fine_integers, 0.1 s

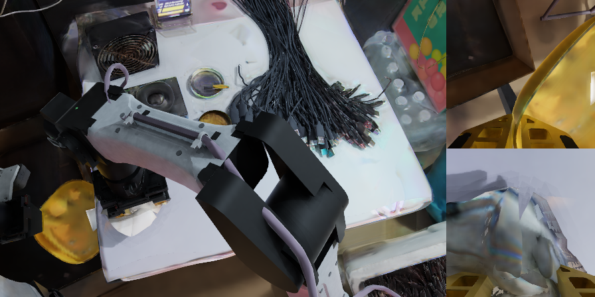R 197 87 54, -11 -11 -99, 30 -95 7, 38. L 186 290 -48, 9 -35 -93, 14 -92 36, 3. Camera -5 3 711, 42 -7 -91, -3 -100 7
19724,8744,5439,30118,4512,-1877,3786,18636,28970,-4814,27641,2134,934,342

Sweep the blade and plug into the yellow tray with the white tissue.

20076,9158,6045,30339,4546,-1653,3516,18638,28960,-4811,27632,2138,935,0
